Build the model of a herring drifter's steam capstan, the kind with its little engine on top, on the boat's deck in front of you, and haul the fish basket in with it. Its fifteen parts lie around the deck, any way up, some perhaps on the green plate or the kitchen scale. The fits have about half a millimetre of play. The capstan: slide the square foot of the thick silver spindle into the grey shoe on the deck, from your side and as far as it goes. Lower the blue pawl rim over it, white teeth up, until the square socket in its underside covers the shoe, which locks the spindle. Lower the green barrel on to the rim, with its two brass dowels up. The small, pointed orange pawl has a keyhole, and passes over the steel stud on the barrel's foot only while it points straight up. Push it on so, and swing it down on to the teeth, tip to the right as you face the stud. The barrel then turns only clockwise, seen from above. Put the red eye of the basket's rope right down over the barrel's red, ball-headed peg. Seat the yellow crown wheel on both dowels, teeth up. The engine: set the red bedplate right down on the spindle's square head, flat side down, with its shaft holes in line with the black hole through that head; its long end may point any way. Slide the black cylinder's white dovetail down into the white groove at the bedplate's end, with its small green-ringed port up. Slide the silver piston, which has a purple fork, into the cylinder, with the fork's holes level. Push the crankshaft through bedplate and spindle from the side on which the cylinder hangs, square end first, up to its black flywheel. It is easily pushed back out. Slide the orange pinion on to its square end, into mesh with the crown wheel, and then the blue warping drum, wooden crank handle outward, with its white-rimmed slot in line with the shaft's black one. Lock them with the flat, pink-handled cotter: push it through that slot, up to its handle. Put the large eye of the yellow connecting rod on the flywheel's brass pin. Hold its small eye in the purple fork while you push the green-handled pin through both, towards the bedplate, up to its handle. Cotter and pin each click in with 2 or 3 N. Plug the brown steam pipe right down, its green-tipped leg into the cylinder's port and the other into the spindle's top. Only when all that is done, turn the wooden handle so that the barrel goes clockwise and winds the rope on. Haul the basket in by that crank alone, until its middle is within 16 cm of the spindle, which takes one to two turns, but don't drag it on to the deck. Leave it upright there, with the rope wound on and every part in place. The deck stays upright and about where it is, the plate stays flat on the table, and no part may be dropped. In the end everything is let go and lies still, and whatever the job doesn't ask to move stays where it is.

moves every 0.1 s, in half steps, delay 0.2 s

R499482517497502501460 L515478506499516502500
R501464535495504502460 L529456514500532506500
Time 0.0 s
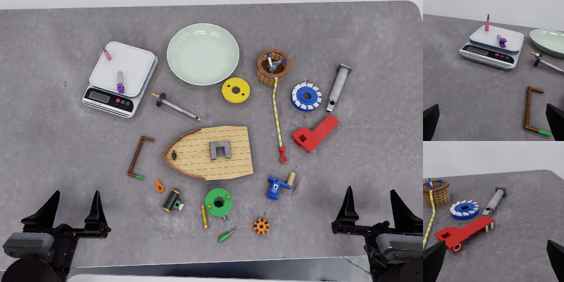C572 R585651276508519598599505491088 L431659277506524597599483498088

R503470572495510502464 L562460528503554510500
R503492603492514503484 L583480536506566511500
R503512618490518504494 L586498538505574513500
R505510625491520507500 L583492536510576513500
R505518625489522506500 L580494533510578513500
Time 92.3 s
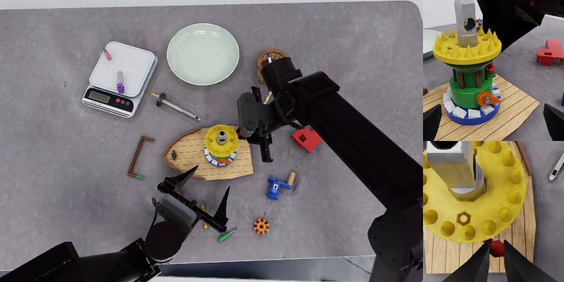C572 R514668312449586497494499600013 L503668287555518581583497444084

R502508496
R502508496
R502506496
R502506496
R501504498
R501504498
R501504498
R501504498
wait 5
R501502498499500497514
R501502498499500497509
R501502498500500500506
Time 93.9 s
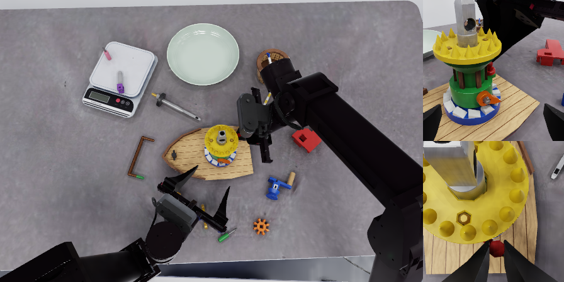C572 R514669312449586497494500600014 L503668287555518581583497444084

R497494501
R497494501
R497494501
R497494501
R497494501
R497496501
R499496502
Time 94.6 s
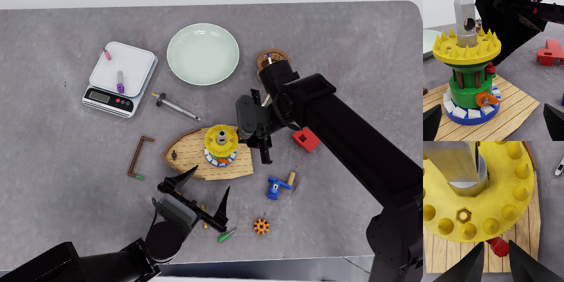C572 R514670312450587497493500600022 L503668287555518581583497444084

hold
hold
hold
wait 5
R513480501500500500527
R523458501500500500527
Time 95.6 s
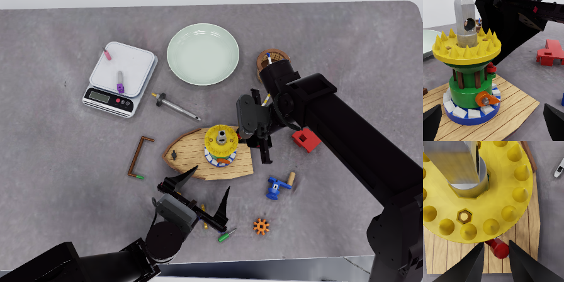C572 R514670312450586497493500600022 L503668287555518581583497444084

R538446503493518497515
R549446503487538495500
R558466502480560492500
R565484505477572488500
R566502508475578488500
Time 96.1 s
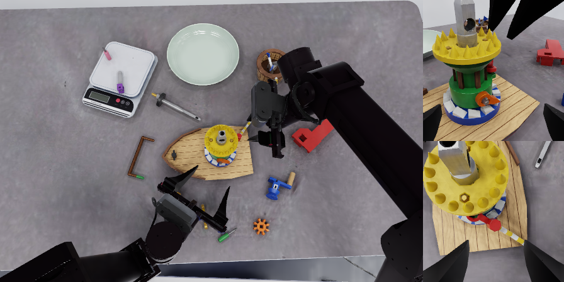C572 R522659313450586501509504600048 L503668287555518581583497444084

R563506511475578488500
R558504511477578488500
R556506510479580489500
R556506510479580489500
R556508512479580489500
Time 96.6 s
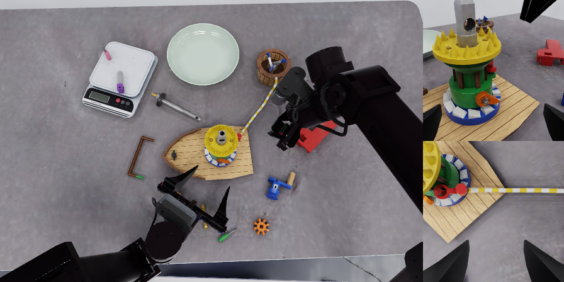C572 R536658315459591510558517579048 L503668287555518581583497444084

R556508510477580488500
R555508508477580488500
R557510508477580486500
R560512507477580486500
R562514506476580486500
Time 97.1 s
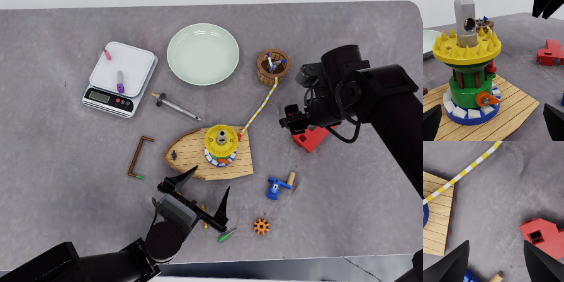C572 R552659317475596515595521521048 L503668287555518581583497444084

R562512506476580486500
R563516504477578486500
R566520503477576486500
R561526504479568487500
R556532501482560486500
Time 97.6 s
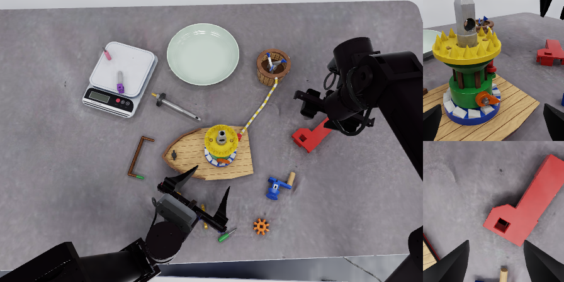C572 R564662317488599509593514465048 L503668287555518581583497444084

R538538498484548487500
R522542498487540488500
R514530497493522491500
R512514498497510492500
R511506500499504493500
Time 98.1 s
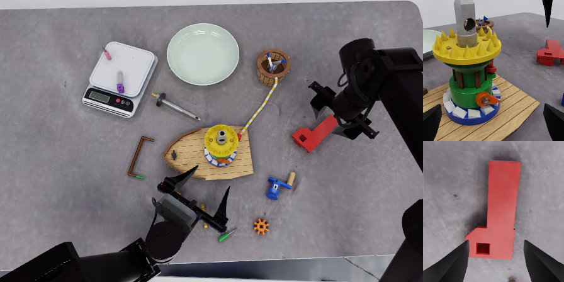C572 R573669316494600498568503427048 L503668287555518581583497444084

R511506500499502493500
R511506500499500493500
R511506500499500493500
R509502499499500493500
R506500500
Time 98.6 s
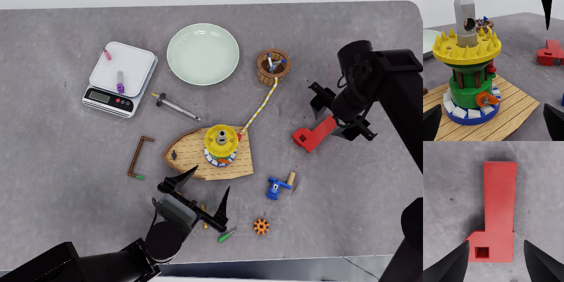C572 R573670316495600498566501425048 L503668287555518581583497444084

hold
hold
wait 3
R498518499
R499536497
R498552499
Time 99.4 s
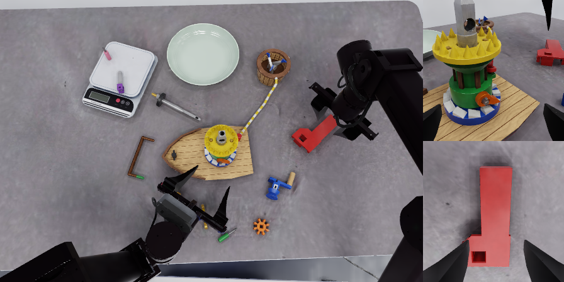C572 R574670316498600497566499425048 L503668287555518581583497444084

R498556504
R498546506
R498536506
R500518506
R500508504
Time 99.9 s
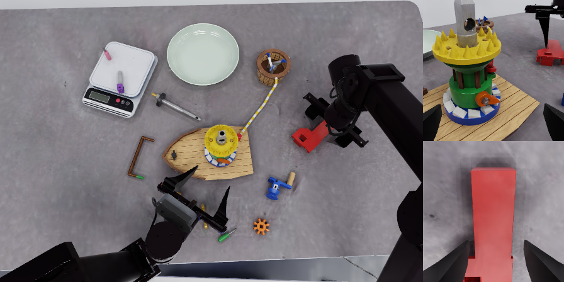C572 R574681315498600496566498425048 L503668287555518581583497444084

hold
hold
hold
hold
hold
R501500498500500500460
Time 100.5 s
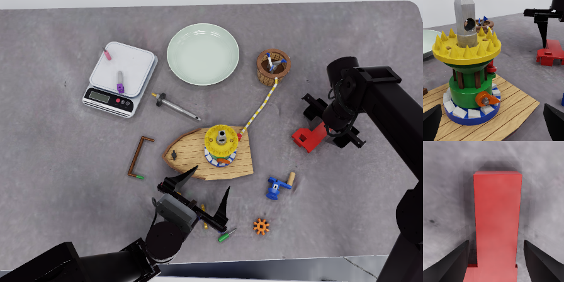C572 R574683316498600497566499425048 L503668287555518581583497444084

R500500500500500500460
R500498500500500500467
R500498500500500500469
R500498500500500500469
R500498500500500500469
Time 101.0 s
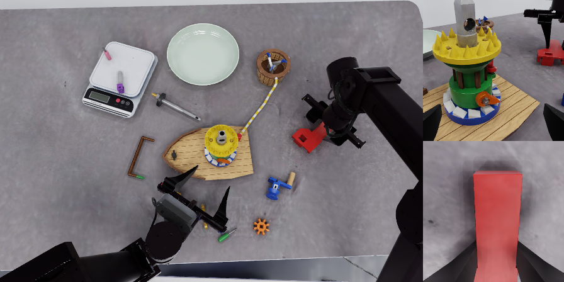C572 R574683316498600497566499425032 L503668287555518581583497444084

hold
hold
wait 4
R500478500502498501490 L500480500492498484460
R500456500504494502490 L501460498485494468460
R481432492511480505490 L502450490479492450471
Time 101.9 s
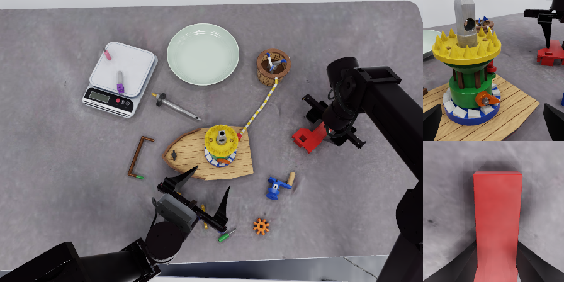C572 R574683315498600497566499425032 L503667287555518581583495445077

R464420483516466509490 L503454482474490442490
R438416472521448513490 L501456477470488436500
R426418465524436514490 L499458476468486431500
R423426466528432516490 L498464478468484431500
R425430471532430517490 L498464478469484429500
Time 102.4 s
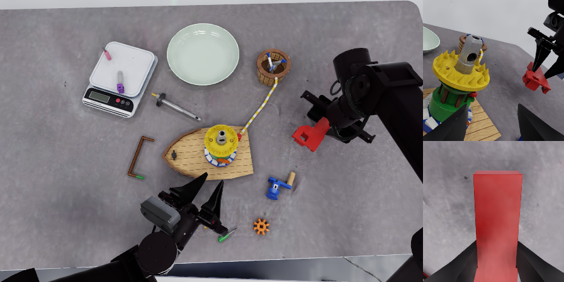C572 R567665313493599508581510443032 L505654283555508583575452455041

R427436477532430517490 L498462478469484429500
R429436477532430517490 L498464480469484429500
R429438477534430518490 L499466480471484430500
R430438476534428518490 L499466480471486430500
R428438475534428518490 L500464478471486430500
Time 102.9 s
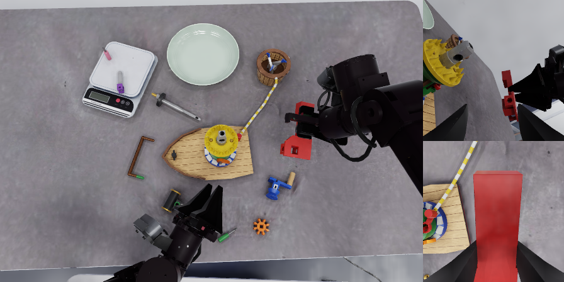C572 R551649307474594521596528495032 L505644277547499588539410479041

R428438475533428520490 L500466478469486429500
R426434474535428521490 L500468478468484431500
R423430471535428521490 L500468478469484433500
R421428465535428521490 L500466478470486436500
R420428463535428521490 L500466478471486438500
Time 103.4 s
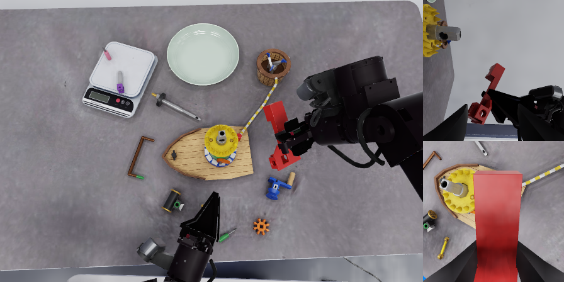C572 R534635302451584522579533551032 L505633271535497594483401503041

R416428461533430520490 L505466489475488444500
R415428461531432519490 L507468499479488452500
R417438460525440517490 L509484515483492463500
R419448460521448517490 L510496528484494470500
R432478470514462514490 L506504522491496485500
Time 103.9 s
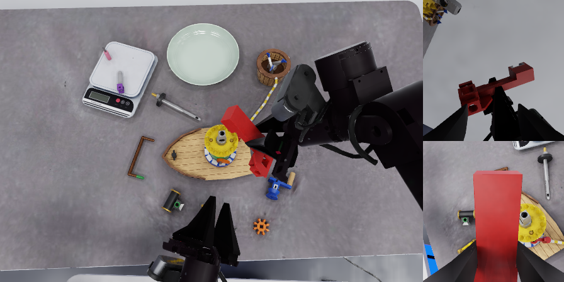C572 R515619295433573511538522590032 L506623269525501597439422516041

R444504479510470513490 L505506509
R464506492507482509490 L504504502
R478498495505490509490 L504504502
R488490497503494508490 L504504502
R491490496501496507490 L504502502
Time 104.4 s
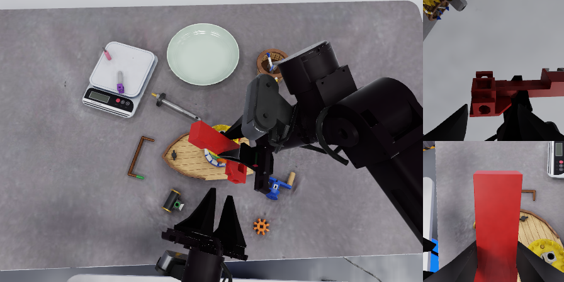C572 R503617290428570501517515597032 L506623272522503597430431518041

R491490496501496507490
R491490496501496507490
R491492496501496507490
R495494496
R496498498
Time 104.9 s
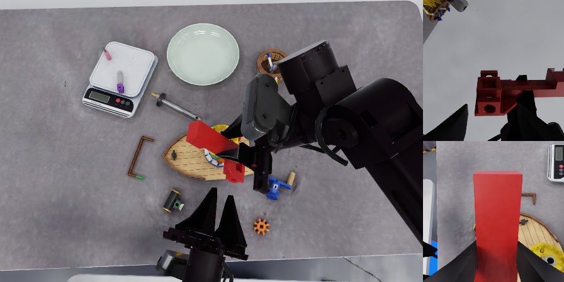C572 R502616290427568501515514598032 L507623272522504597431430518041

hold
hold
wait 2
L504500517
L509498532
L512498539
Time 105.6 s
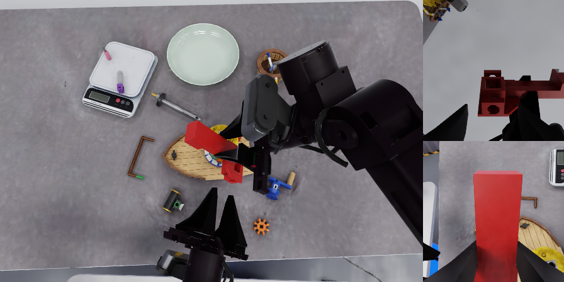C572 R502615290426567501514514598032 L507624272522504597432429518041

L514500540502502501500
L512502535
L511498531
L506496518
L502498505
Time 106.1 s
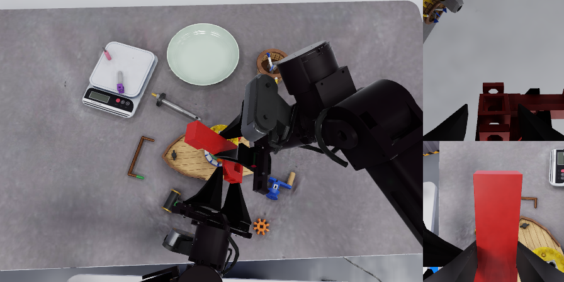C572 R502615290426567501514514598032 L509624281522504597432428518041

hold
hold
L500500500500500500460
L500500500500500500460
L500498500500500500474
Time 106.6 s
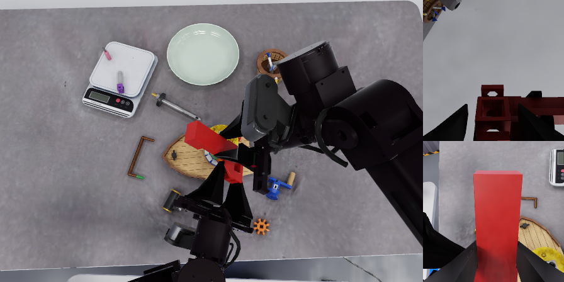C572 R502616290426567501514514598032 L510624283523503597432429518034

L500500500500500500475
L500500500500500500475
L500500500500500500475
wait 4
R500500500500500500514
R500500500500500500509
R500500500500500500507
hold
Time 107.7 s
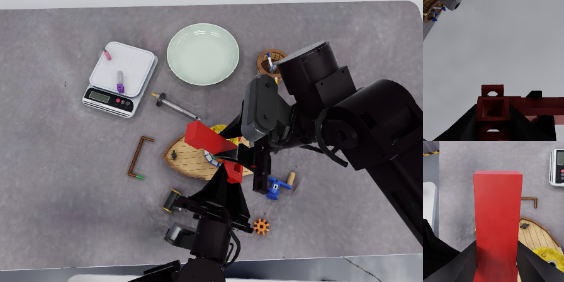C572 R501615290426567501514514598037 L510624283523503597432429518025

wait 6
R517488501
R532474500
R548458498
R555452497
R552464493500500506500 L499484502500500515490
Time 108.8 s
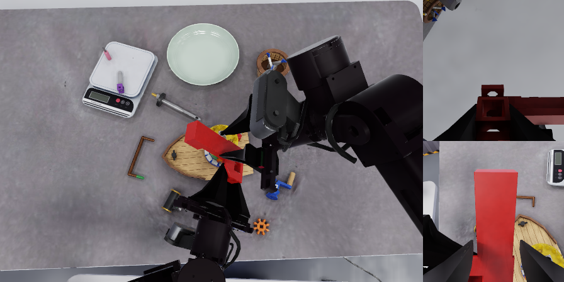C572 R505612290426567502514513598041 L510624283523503597432429518025

R551480493503504514500 L501468503502500533490
R564528496510510528500 L498470516502502553490
R577562501518514540500 L496486531503502566490
R584584511525518549500 L496508537504502575490
R583584513531518556500 L496518535503502577490
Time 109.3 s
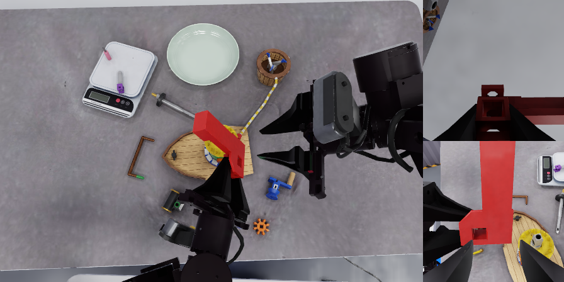C572 R521611288419558508519513597041 L510619286522507597450415518025

R580580511534518555500 L498522532503502577490
R576578510534516553500 L497522529503502577490
R561570510530512543500 L497520529505502578490
R549562512525510534500 L495520528505502578490
R518546514519508523500 L495518528505502578490
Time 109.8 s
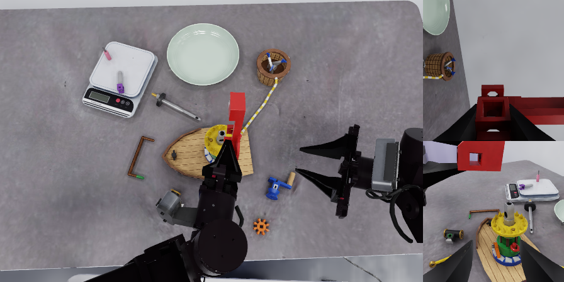C572 R541633289407522530531506595041 L510623293517516597500401516025

R492534514515506515500 L493518527505500578490
R489508511510504508500 L492518529505498578490
R498496506505504504500 L490520529505498578490
R502494505 L490520529506500576490
L491520527506500576490
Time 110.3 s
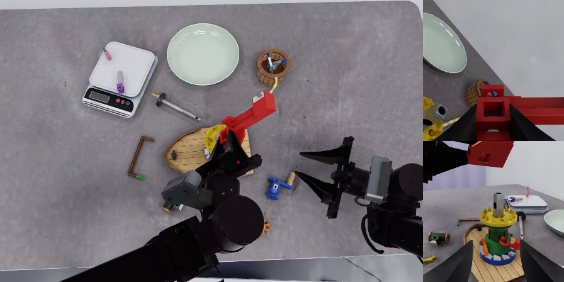C572 R545645291406500535535500594041 L509631300507521598562422513025

L493520527507498572490
L494522526506498570490
L494522519505498561490
L495522513507498552490
L495522507507498542490
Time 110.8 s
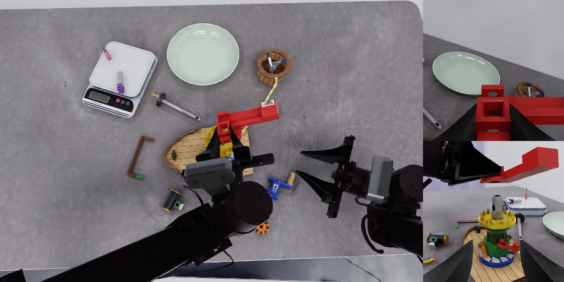C572 R545645291407500535535500593041 L507639306496519598595470509025

L494524504505498535490
L497512503503498519490
L497500501502498505490
L497494501
L497494501
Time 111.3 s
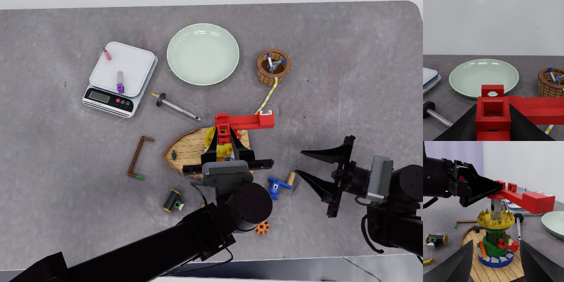C572 R545645292407500536536500593041 L507644307493516598600499508025

L497494501
L496494500
L497496501
L497496501
hold
hold
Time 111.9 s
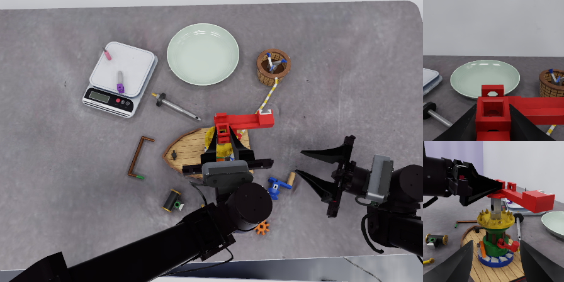C572 R545645292407500536536500593041 L506644307492515599600498508025

hold
L500504500
L500508500
L500512500
L500516500
L501518498
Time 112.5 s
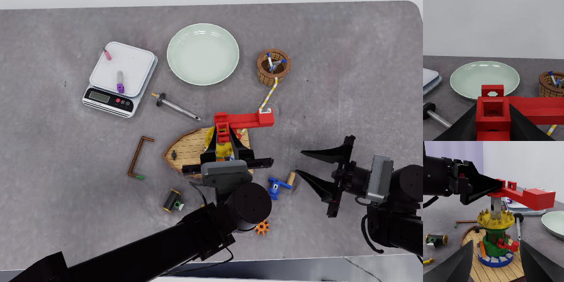C572 R545645292407500536536500593041 L506644308492515599600497509025

L501518498
L500512500
L501508498
L500506500
L500506500
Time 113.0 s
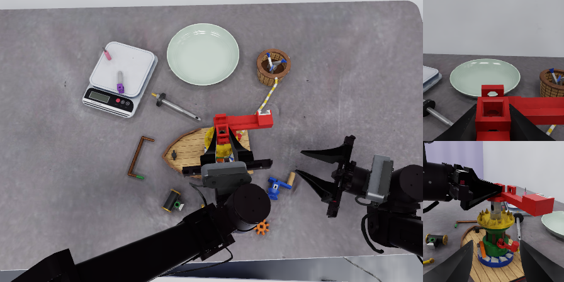C572 R545645292407500536536500593041 L506646308492515599600497509025

L501506498
L501506498
L500506500
hold
hold
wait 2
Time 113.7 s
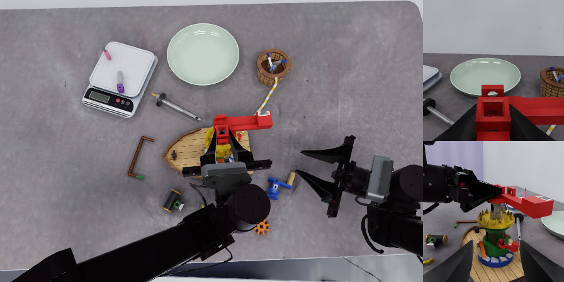C572 R545645292407500536536500593041 L506646308492515599600497509025

hold
L502500501498500499490
L502510501
L502520501
L502524501
L500524500
L502520501
L502520501
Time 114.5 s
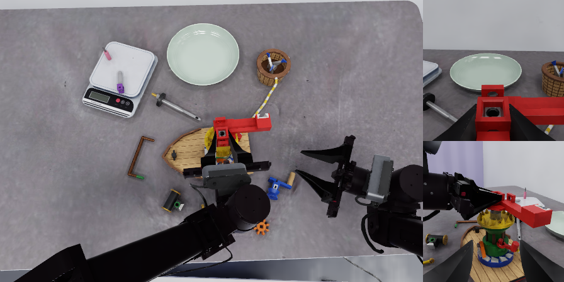C572 R545645292407500536536500593041 L506650308491516598600498509025

L500512500
hold
hold
hold
L500502500500500500514
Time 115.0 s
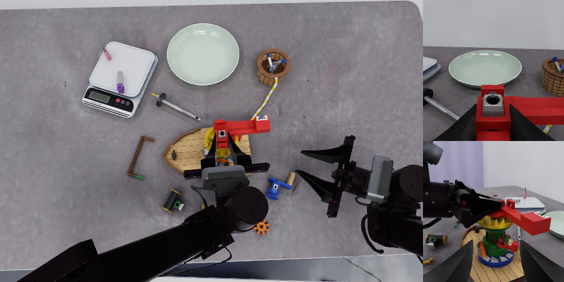C572 R545645292407500536536500593041 L506653308491515598600497509025

L502502501500500500509
L502502501499500502506
hold
hold
hold
